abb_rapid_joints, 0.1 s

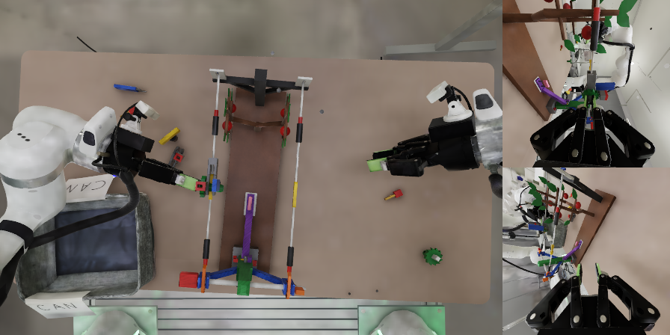R joints -3 -2 0 -125 52 102 -51, 479 -242 183, -12 78 -62, 43 -52 -74, 35. L joints 11 16 -13 -122 -75 79 51, 440 119 208, -35 -93 3, 0 4 100, 10. Camera 455 -8 852, 2 2 -100, -1 -100 -2
T_ROB_R: MoveAbsJ [-2.6,-2.0,0.2,-125.5,51.9,101.7,-51.1], vmax, fine, tool0;
T_ROB_R: g_MoveTo 34.6;
T_ROB_L: MoveAbsJ [10.6,15.6,-12.6,-122.1,-74.8,78.6,51.5], vmax, fine, tool0;
T_ROB_L: g_MoveTo 9.7;

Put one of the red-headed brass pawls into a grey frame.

T_ROB_R: MoveAbsJ [-3.7,0.0,-1.2,-124.6,50.4,99.6,-62.8], vmax, fine, tool0;
T_ROB_R: g_MoveTo 34.7;
T_ROB_L: g_MoveTo 0.0;
